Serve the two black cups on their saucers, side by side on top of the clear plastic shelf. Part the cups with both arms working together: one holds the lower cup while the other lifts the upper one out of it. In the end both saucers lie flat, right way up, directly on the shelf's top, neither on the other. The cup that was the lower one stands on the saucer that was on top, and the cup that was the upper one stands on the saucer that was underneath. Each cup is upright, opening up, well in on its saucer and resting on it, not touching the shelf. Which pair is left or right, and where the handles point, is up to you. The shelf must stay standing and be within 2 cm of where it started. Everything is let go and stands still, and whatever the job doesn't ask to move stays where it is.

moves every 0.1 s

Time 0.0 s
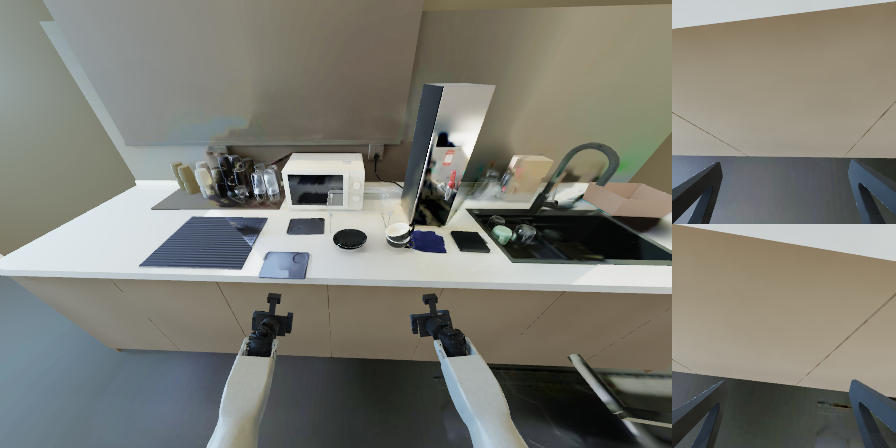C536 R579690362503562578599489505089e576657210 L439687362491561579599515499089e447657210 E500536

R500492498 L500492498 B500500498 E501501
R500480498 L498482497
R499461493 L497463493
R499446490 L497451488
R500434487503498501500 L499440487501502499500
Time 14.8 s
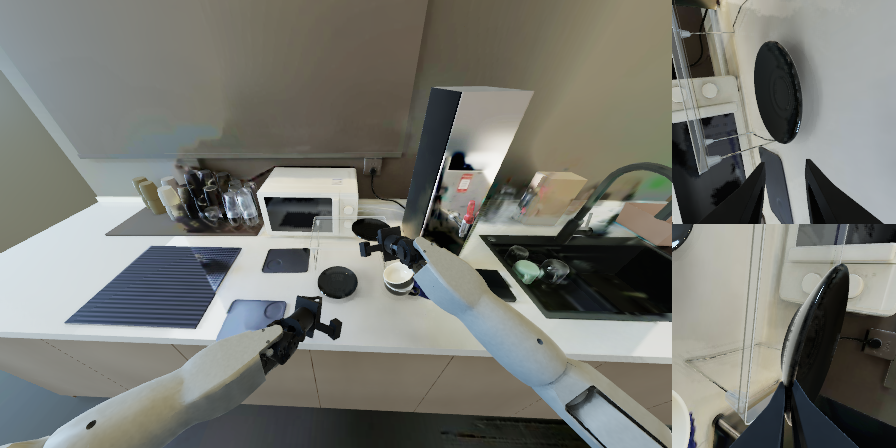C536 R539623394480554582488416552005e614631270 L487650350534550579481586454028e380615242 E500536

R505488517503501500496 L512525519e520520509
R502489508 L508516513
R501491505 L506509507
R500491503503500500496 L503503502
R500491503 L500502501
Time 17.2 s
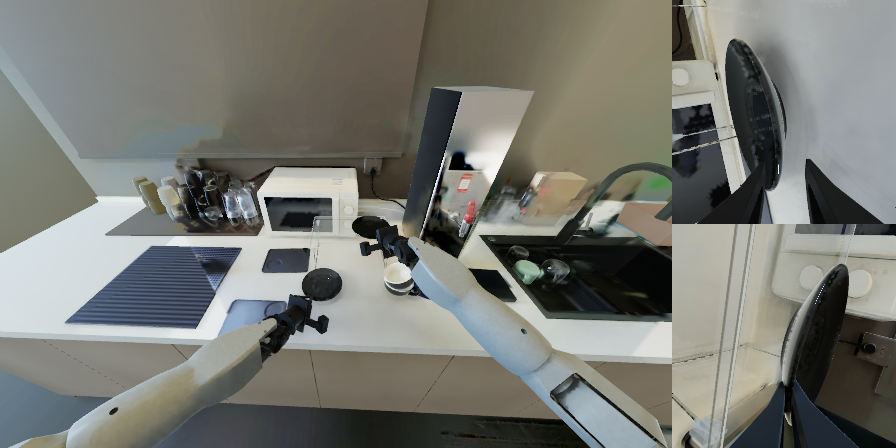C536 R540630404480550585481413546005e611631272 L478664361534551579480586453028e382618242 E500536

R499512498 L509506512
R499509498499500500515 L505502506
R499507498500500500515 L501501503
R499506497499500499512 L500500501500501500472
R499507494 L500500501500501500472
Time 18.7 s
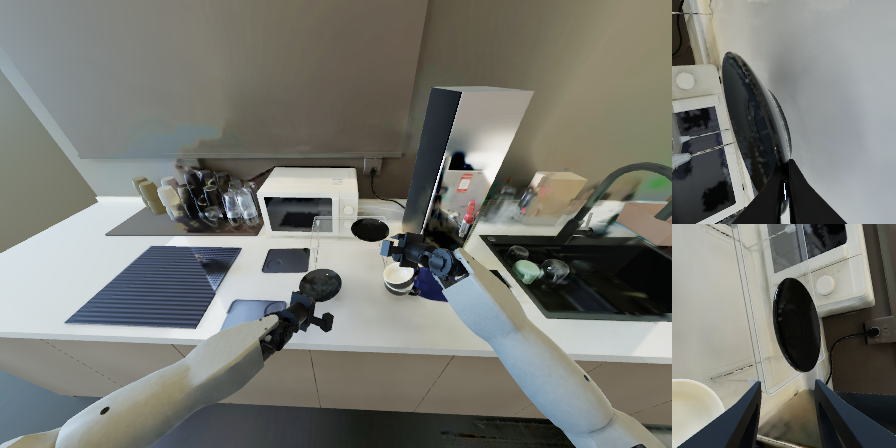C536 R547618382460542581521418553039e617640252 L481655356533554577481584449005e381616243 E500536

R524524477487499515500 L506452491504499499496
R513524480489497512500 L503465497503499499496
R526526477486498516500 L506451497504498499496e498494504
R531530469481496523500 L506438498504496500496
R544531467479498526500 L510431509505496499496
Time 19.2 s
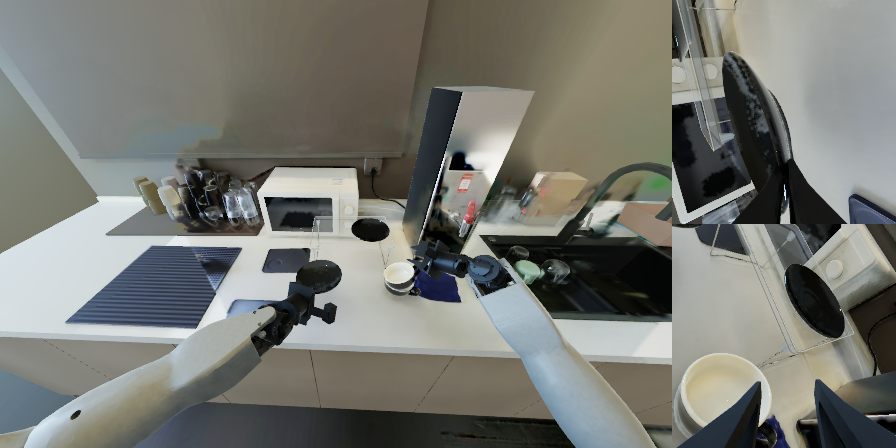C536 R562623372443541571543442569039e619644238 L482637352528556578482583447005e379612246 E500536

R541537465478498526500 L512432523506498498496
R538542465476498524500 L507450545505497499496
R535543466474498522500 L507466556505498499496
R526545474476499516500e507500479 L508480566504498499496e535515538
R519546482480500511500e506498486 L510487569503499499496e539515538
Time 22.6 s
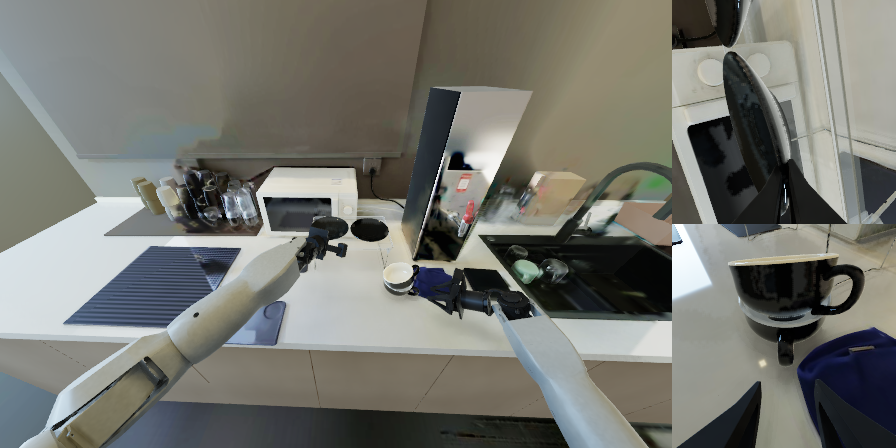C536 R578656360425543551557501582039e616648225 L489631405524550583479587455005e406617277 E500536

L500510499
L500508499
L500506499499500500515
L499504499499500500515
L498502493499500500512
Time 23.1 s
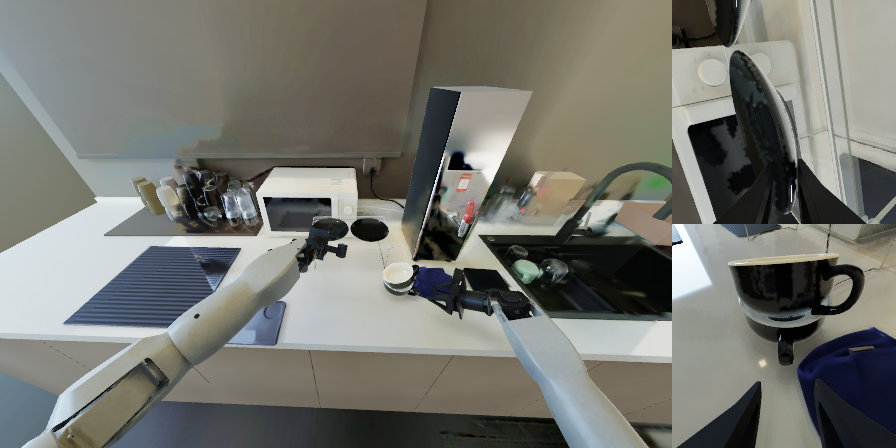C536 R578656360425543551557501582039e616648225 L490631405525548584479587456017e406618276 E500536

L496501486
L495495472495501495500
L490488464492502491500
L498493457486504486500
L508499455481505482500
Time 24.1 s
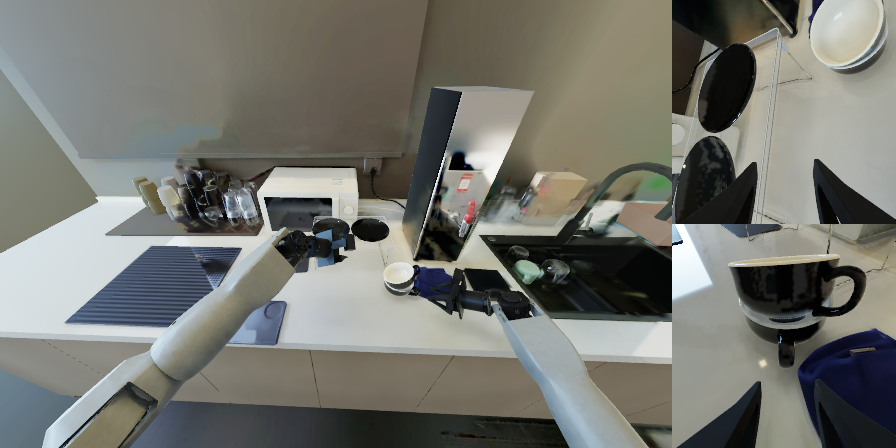C536 R578656360425543551557501582039e616648225 L510623376565560546508555417039e409624272 E500536

L552517475469507488500
L553515476468507493500
L554512476467508495500
L553512480472507496500
L551516482477506497500
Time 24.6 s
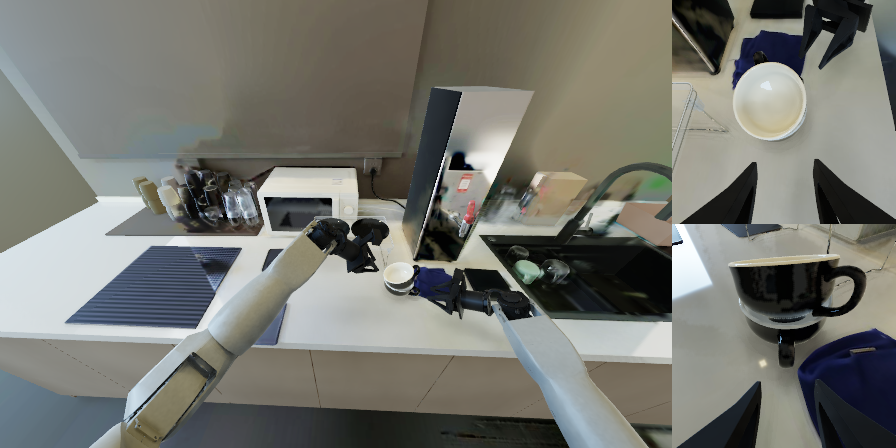C536 R578656360425543551557501582039e616648225 L534629367575565506502507400039e428626282 E500536

L545523485484504499500
L539526488490503499500
L528524490494502499500
L518520493496501500500
L508514494
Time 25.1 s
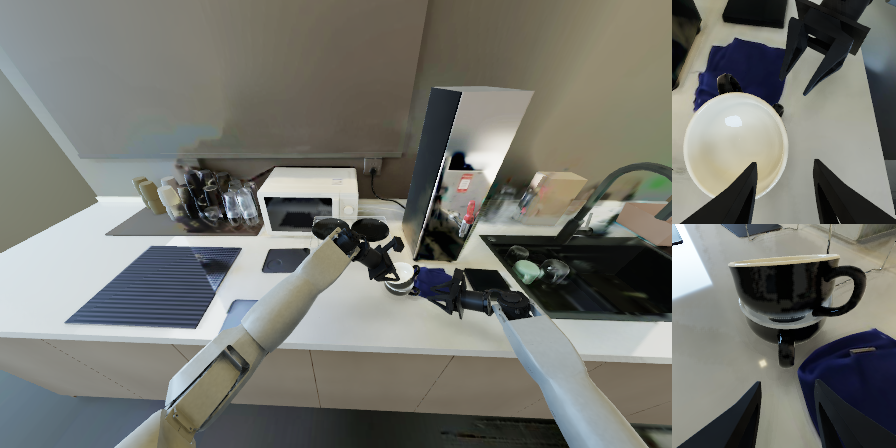C536 R578656360425543551557501582039e616648225 L549637364576565497500496400039e440628285 E500536

L503509495
L500506495
L499506495
L499505496
L500504497
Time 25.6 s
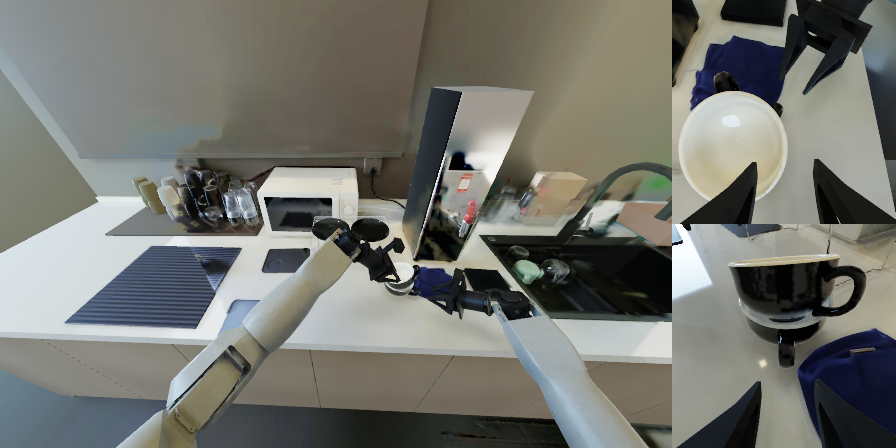C536 R578656360425543551557501582039e616648225 L549638363576565496500495400039e440629284 E500536

L500502499
L500501499
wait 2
R497502503 L500501499
R493504505 L501502500
R485506509 L506508499
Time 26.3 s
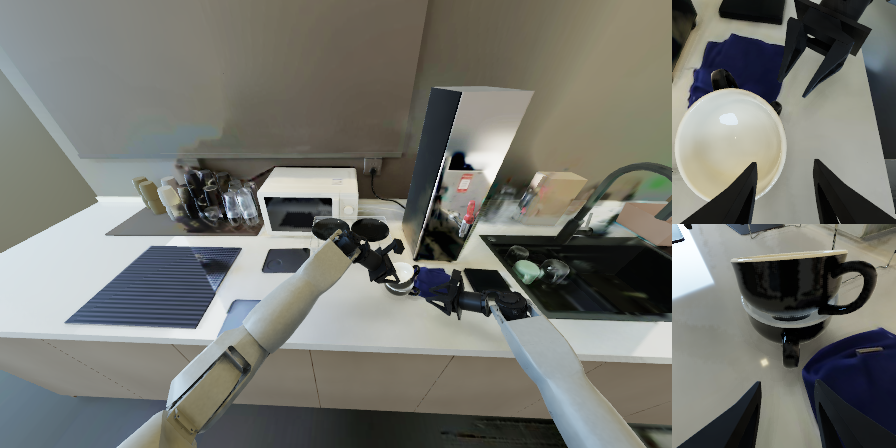C536 R576658360425543550556501583039e616648225 L549639363576565496500494400039e441629284 E500536

R481509514 L511513499
R479507515 L517519498
R481506514 L523521497500501501500
R489503511 L521517497
R495501508 L517512499
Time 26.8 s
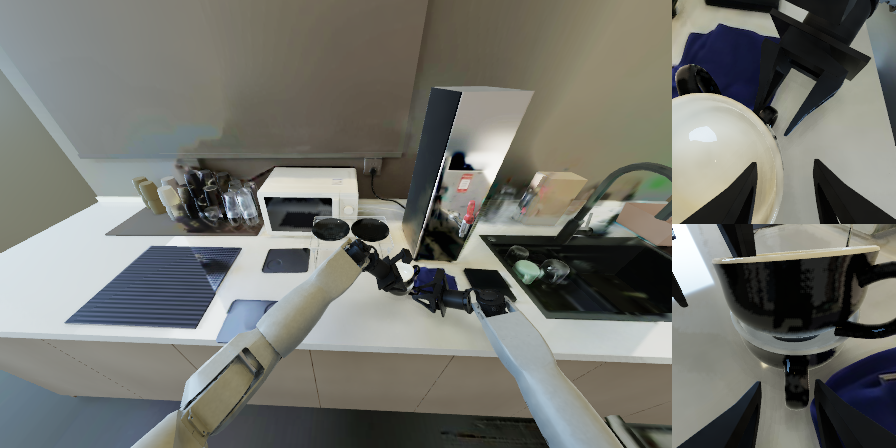C536 R568662365425543550556501583039e611650230 L557648362575566494498493400039e446631284 E500536

R498499504 L510506500
R500499503 L505503502
R500499502500500499461 L503501501500500500461
R500499502500500499461 L501500502500500500461
R499499502501500500476 L500500501500500500477
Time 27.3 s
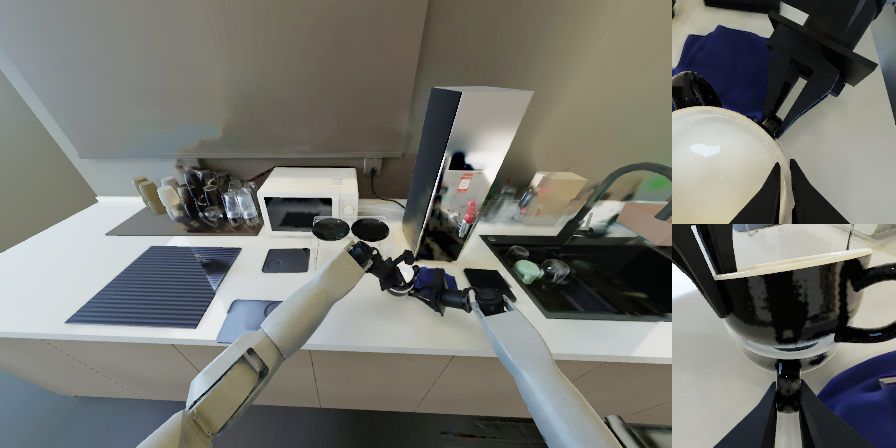C536 R568662366425543550556501583015e611650231 L558650362575566495499493400006e448631283 E500536

R500498502501501500486 L501499501500500500494
R501499502500501500486 L501499501501500500495
R500500501500501500486 L501499500501500500495
hold
hold
hold
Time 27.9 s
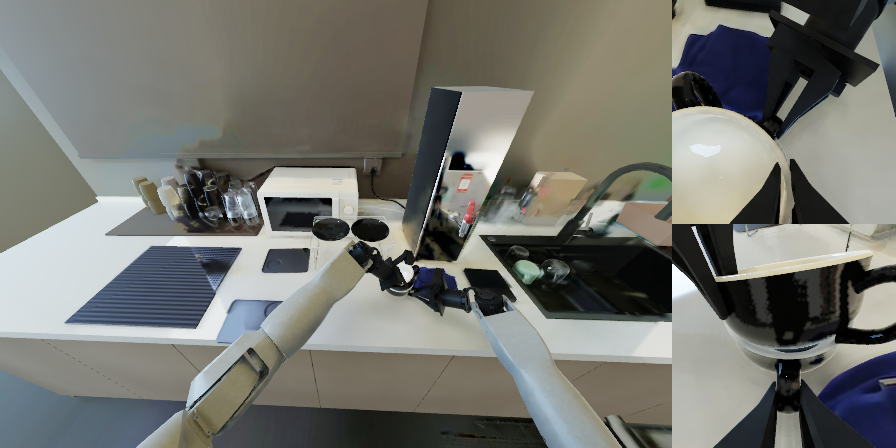C536 R567662366425543550556501583015e611650231 L558650362575566495499494400006e448631283 E500536

hold
L500494499
L499489498
L495479496
L492471493
L477470490500502501495
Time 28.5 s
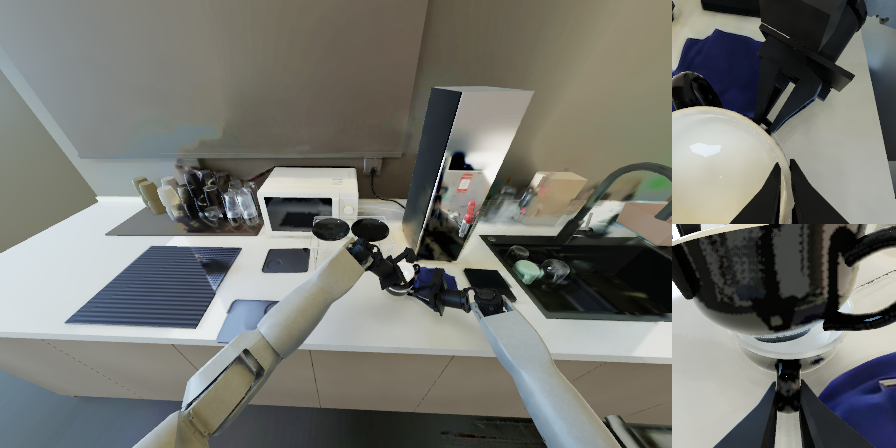C536 R567662366425543551556500583015e610650230 L557644359574567494498493400006e444630283 E500536

L464470492503503503495
L447474495505503505495
L436478497506503506495
R500498499 L434474498507504507495
R500497499 L436468500507504508495
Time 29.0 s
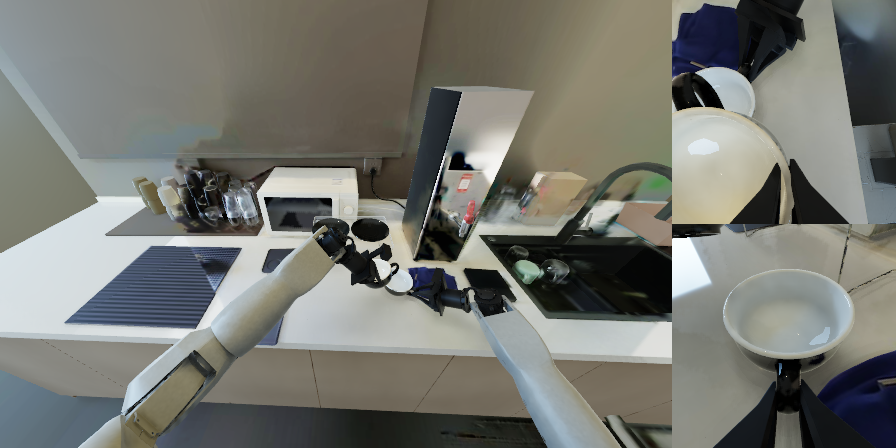C536 R567662366426543551557501582015e610650230 L531634354566574492491497400006e423623283 E500536

R499488496 L444456505507504508495
R498481493 L450447507508505507495
R489465488501502500490 L456449516508505507495
R481454484502504501490 L459454523507505507495e473453516
R472443482503506501490 L466469539506503506495e486457520
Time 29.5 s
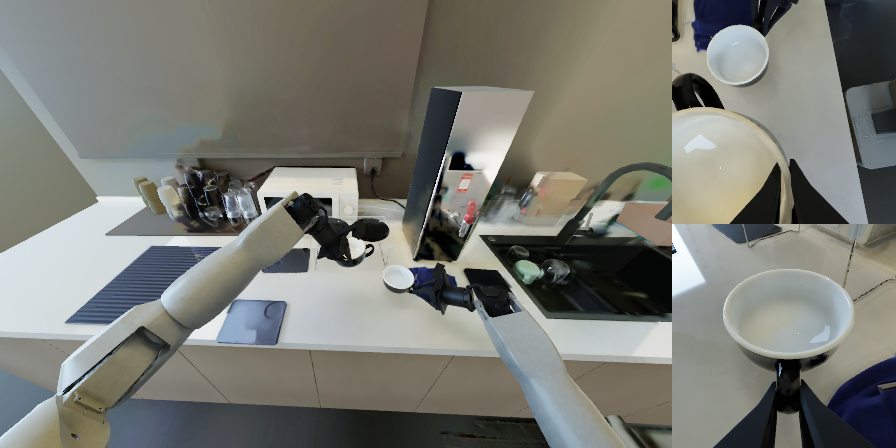C536 R564650361430546555562502578015e610650227 L509615359556583493481505402006e409605289 E500536

R466441482502507501490 L469478551505502504495
R464437486502506502490 L473488563505501503495
R467434492502506502490 L479494567504501503495
R474434504503507501490 L485497565503502503495e526469529
R477433512504507501490 L488496564503502502495e529461528
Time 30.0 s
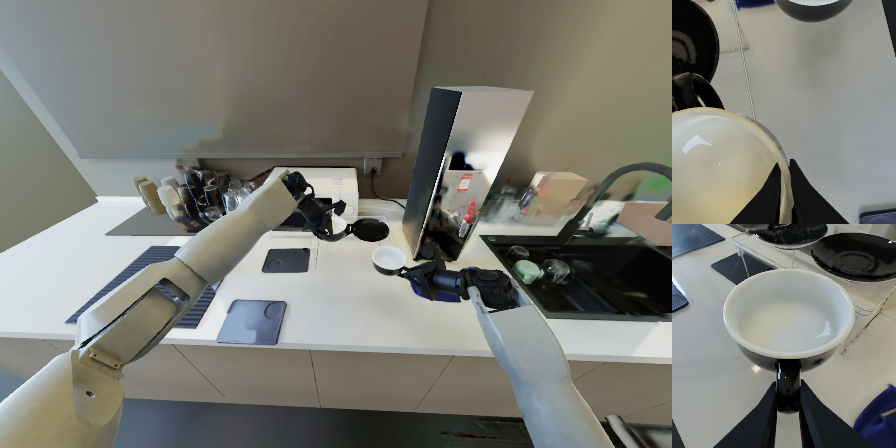C536 R551624358439547564573502568015e601652232 L496616388549587495476507403006e415592300 E500536

R480447527504505501490 L488490555503502501495
R483460538502504501490e503471539 L489485549503500500495
R488475554501504501490e505472549 L496484527
R495486563501503499490e498479555 L501487513
R501490572503505500490 L504491504
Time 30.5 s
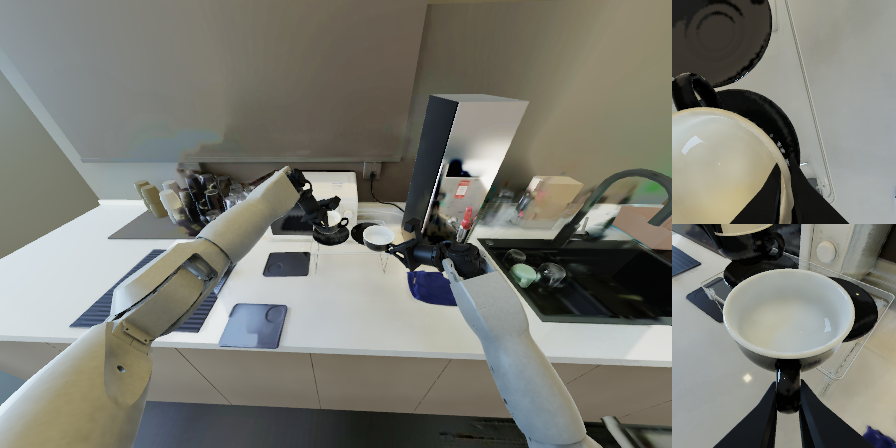C535 R546616385444547569578501562015e598645255 L492616407548588497476509403006e425583309 E500536

R491491572503503501490 L502496503e496491502
R486491556 L500496502e493490502
R489490544502500501490 L498491504
R495490526 L497489505
R498490514 L498491504
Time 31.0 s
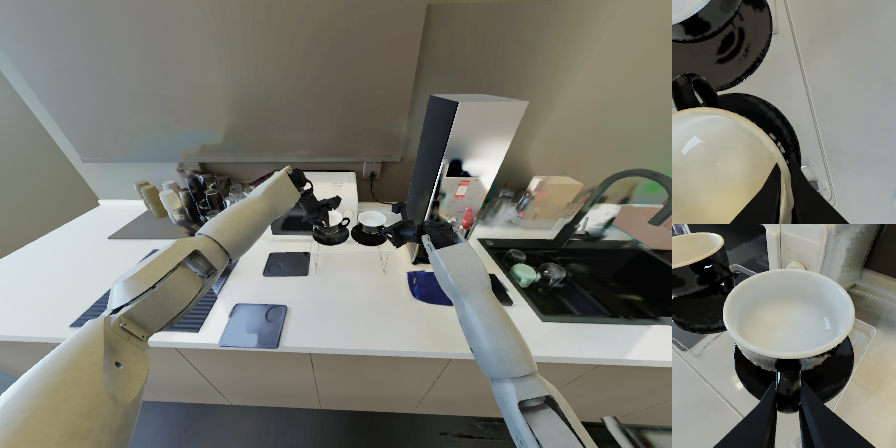C535 R542617407446547570580501560015e591638272 L492616407548588497476509403006e425581310 E500536

R497491505 L499497502
R497493502 Le496496501
R497493501 Le496496501
R497492500 L499498501
R497492501 L500498501
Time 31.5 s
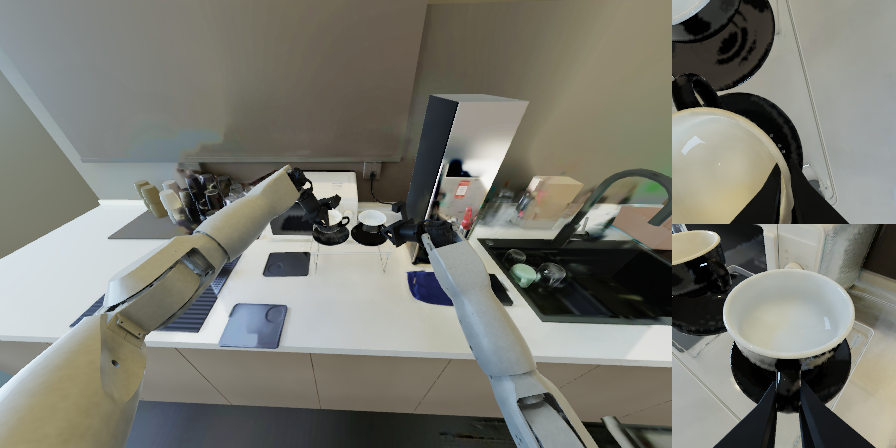C535 R542617407446546570580501560015e591638273 L492615407548587497476510403006e424580310 E500536

R497492501
R497493500
R498495500
R499498500
hold
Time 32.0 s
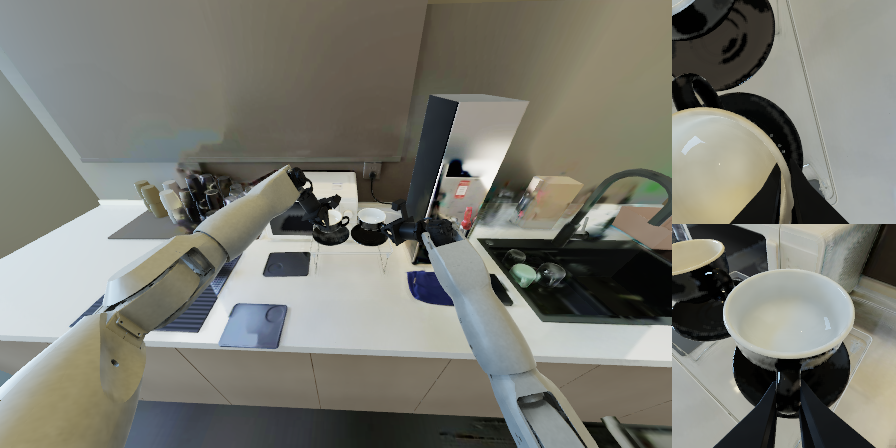C535 R542615408446545571580501561015e591637273 L492615407548588497476510403006e424579310 E500536

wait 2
R500506501 L501505502500500502495
R500511503500501500490 L502509504500501504495
R500521505 L503516508500501506495
R500529505 L508520509500501506495
R501531504 L509520506500501505495
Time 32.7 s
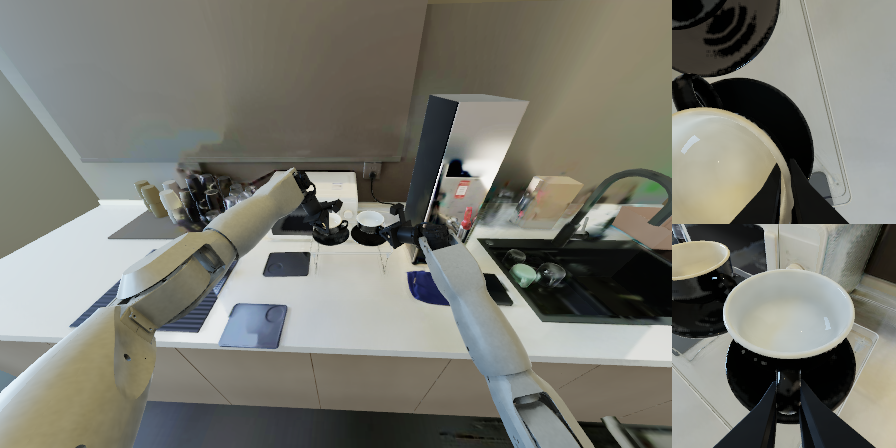C535 R541621409445544571579501561015e590638272 L492622410541591497475508403006e428579312 E500536

R501528503 L508517503500501503495
R501520501 L503513501e504498502
R501514500 L501512501e500498501
R501511500 L498508501
R501511500 L498505501
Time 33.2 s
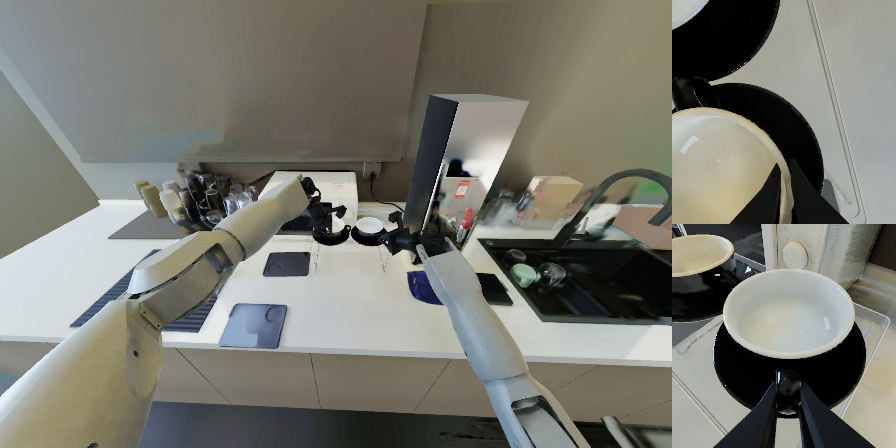C535 R541628410445544571580501561015e589639270 L494627411540592497474508404006e431579313 E500536

R501510500 L499506500500500500533
R501509499 L500506499500500500533
R502508499499501499524 L499505498499500501525
R502508498499501499524 L498505498499500501505
R506505493499501499519e510502494 L494497499
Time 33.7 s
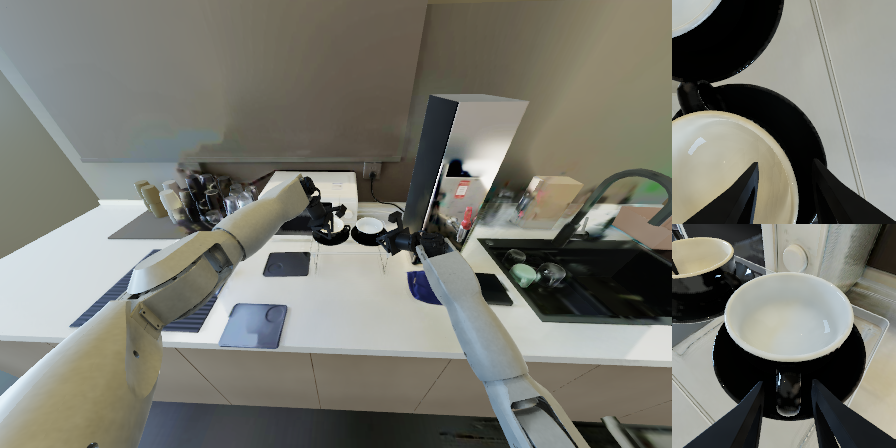C535 R541628410445543572580500561035e589640270 L494626412540591498474509404037e431579313 E500536

R510503488e514503491 L491490498
R516500478 L484480492
R519502469497501498500 L480474486e470485493
R514501457497501499500 L474475473e455487485
R509501450 L469477465
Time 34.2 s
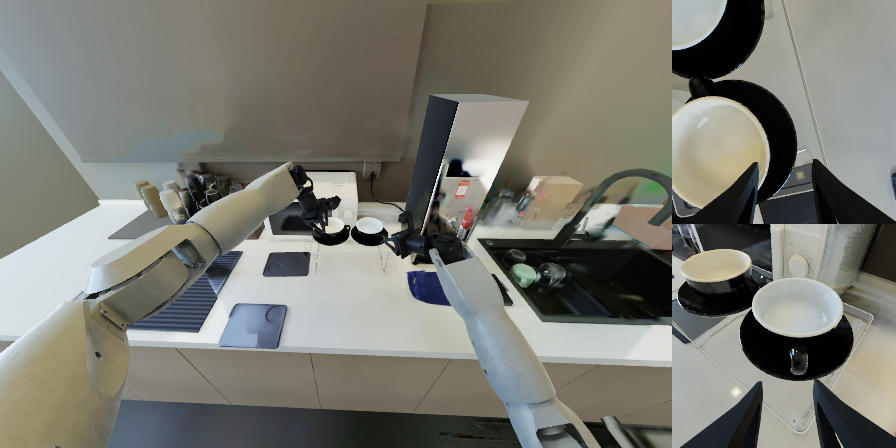C535 R546619397445541573580500560037e596642262 L488613405541591498473510404037e419573309 E500536

R503504455 L472485466
R501508464497500498500 L476494469
R502509480e510504483 L486503482
R504510491 L495507490
R505509498 L500508496e498496500
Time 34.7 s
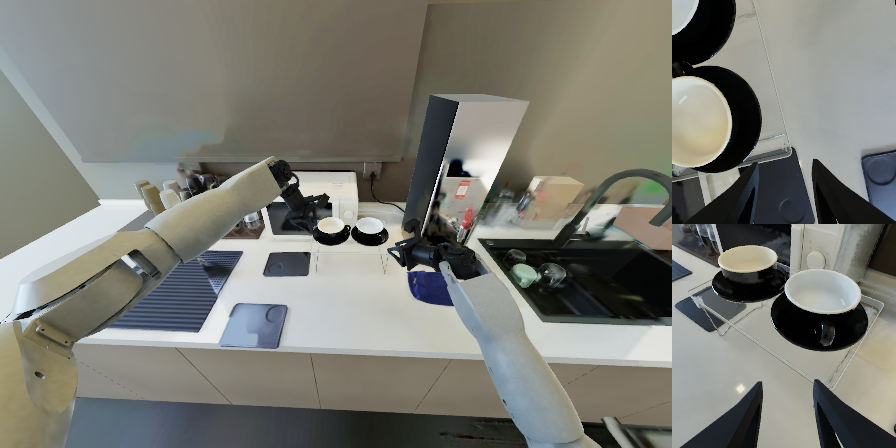C535 R545617385444542572579500561037e599645253 L481607395541591499474510404037e406571303 E500536

R504511499 L500508497e499496500
R503511499 L499507498
R503510499 L497503500
R503510499 L499505498
R502507500 L499505498
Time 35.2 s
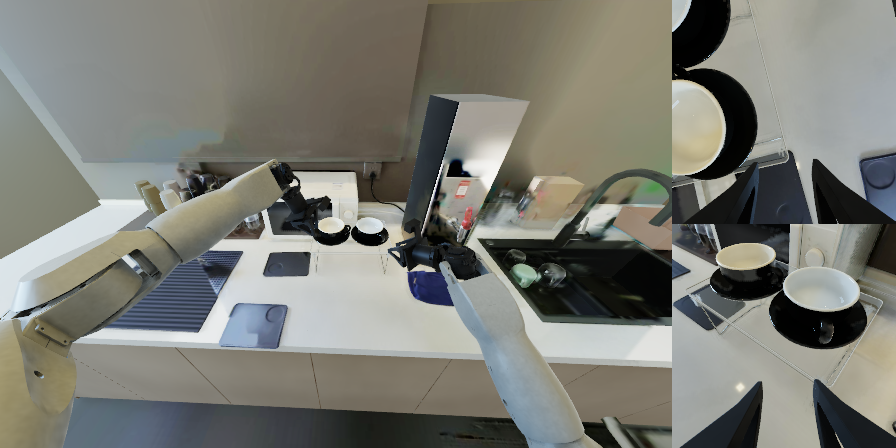C535 R546618385445542572579500561037e599645253 L481609395541591498474509404037e406571303 E500536

R501505500 L499504499
R501504499 L500502500
R501504499
R501503500
hold
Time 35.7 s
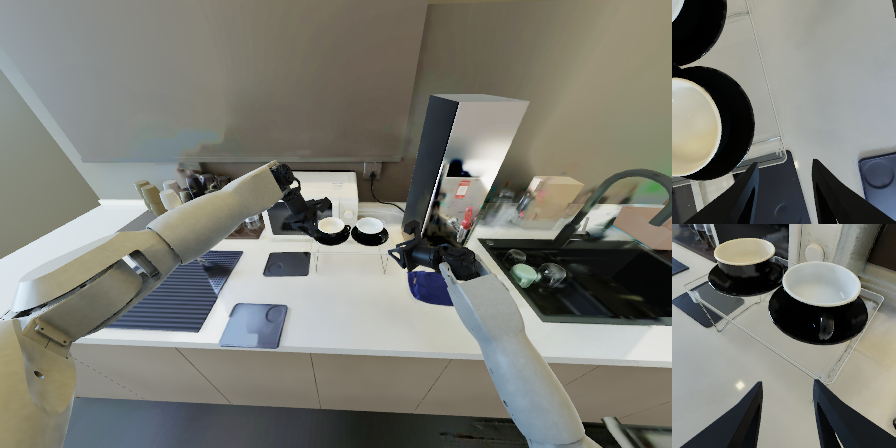C535 R546619385445543572580500561037e600645252 L481610394540592497474509404037e405571303 E500536

hold
hold
hold
hold
hold
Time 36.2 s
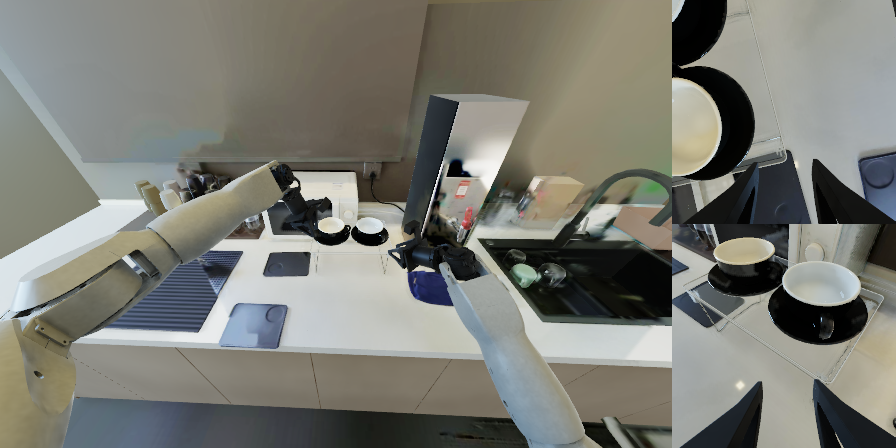C535 R546619385446543572580500561037e600645252 L481610395540592497474509404037e405571303 E500536

hold
hold
hold
hold
hold
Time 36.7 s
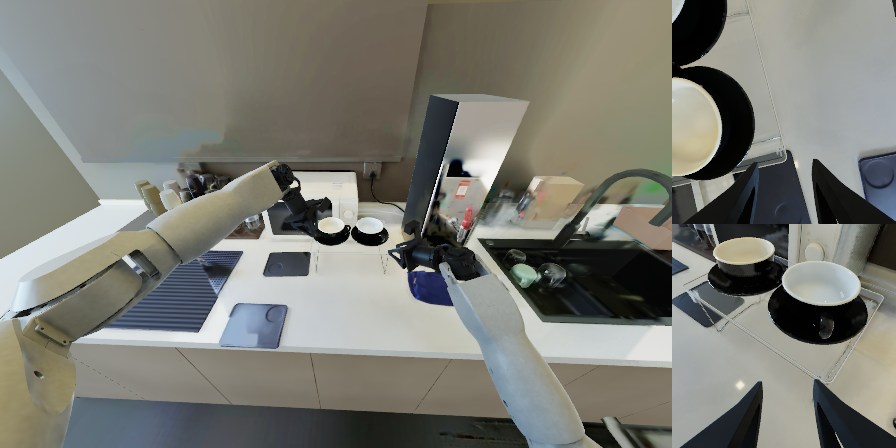C535 R546619385446543572580500561037e600645252 L481609395540592497474509404037e405571303 E500536

hold
hold
hold
hold
hold
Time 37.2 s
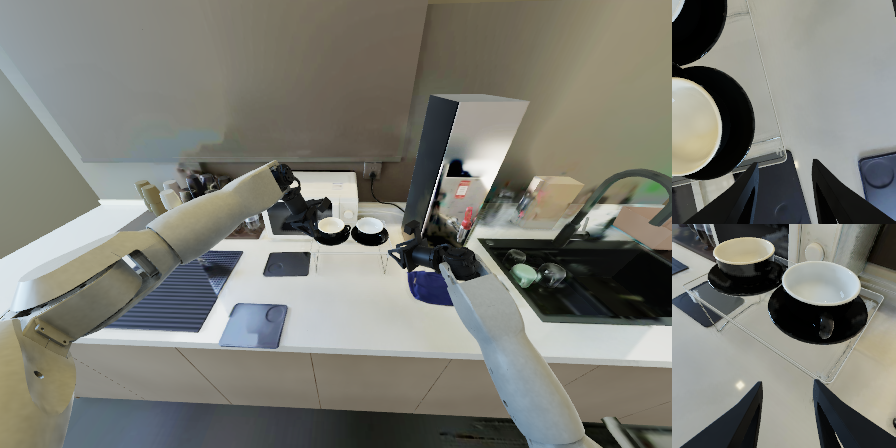C535 R546619385446543572580500561037e600645252 L481609395540592497474509404037e405571303 E500536

done
